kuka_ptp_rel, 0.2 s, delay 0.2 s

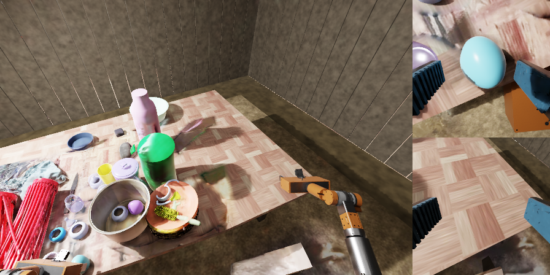R joints 110 -78 -87 -78 15 52 -9, 599 -392 130, 74 0 -68, 2 -100 3, 88. L joints -59 -80 85 -123 -12 73 3, 264 494 50, 34 -2 -94, -8 -100 -1, 77. Torso joints 229. Base. Camera 58 2 885, 73 0 -68, 1 -100 0

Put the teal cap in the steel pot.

L: PTP_REL {A1 -0.45, A2 -0.26, A3 0.30, A4 1.59, A5 0.29, A6 -1.13, A7 0.18}
L: GRIP(71.7)
